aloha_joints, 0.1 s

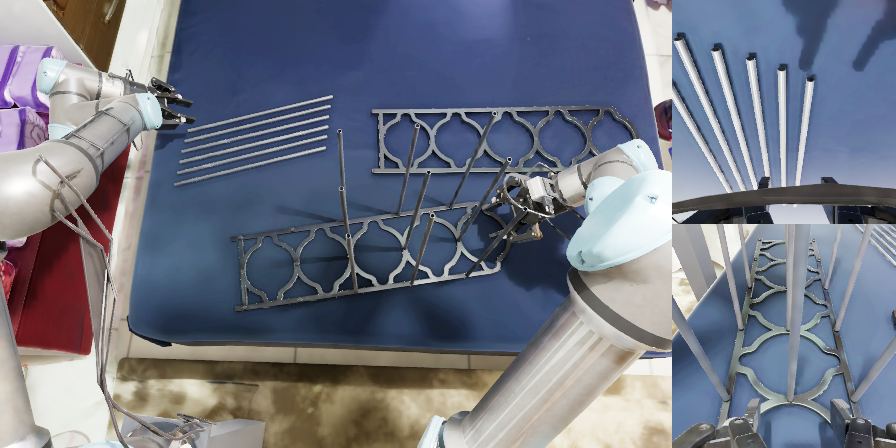R joints 62 -48 101 -112 -60 40, 550 -291 106, -17 65 -74, 97 25 0, 60. L joints 105 -26 68 -136 -135 83, 776 451 108, 24 -67 -70, 94 34 -1, 45. Camera 157 -40 1104, 34 9 -94, 11 -99 -5
[1.829, -0.461, 1.185, -2.375, -2.363, 1.447, 0.52, 1.087, -0.831, 1.771, -1.962, -1.049, 0.695, 0.69]

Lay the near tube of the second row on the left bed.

[1.830, -0.474, 1.193, -2.371, -2.363, 1.449, 0.52, 1.082, -0.840, 1.766, -1.947, -1.052, 0.690, 0.68]
